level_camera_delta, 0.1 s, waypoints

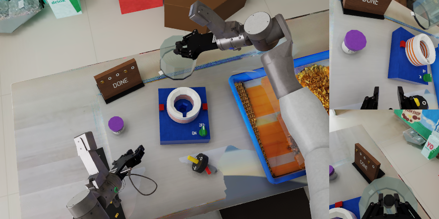R 43 795 508, -79 58 18, 23 1 97, 20. L -86 879 207, 34 64 69, 79 -59 15, 35. Camera 985, 0 93 36, 100 0 0

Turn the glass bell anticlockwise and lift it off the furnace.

R495530520501499501480 L540510495498502492499
